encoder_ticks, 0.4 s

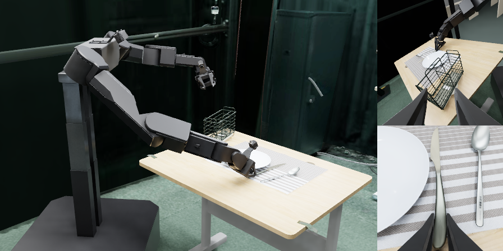R joints -54 18 52 -28 -39 33 20, 656 -173 20, 55 47 -69, 65 -76 1, 16. L joints 50 -64 -52 65 0 -65 61, 444 372 234, 25 -95 -21, -93 -18 -32, 36. Camera 560 -1767 802, -10 93 -34, 99 10 0
1438,2250,2645,1725,1604,2424,2276,16,2620,1317,1458,2785,2045,1307,2747,36

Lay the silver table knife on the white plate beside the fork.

1505,2328,2611,1435,1558,2363,2408,0,2620,1317,1458,2785,2045,1307,2747,37
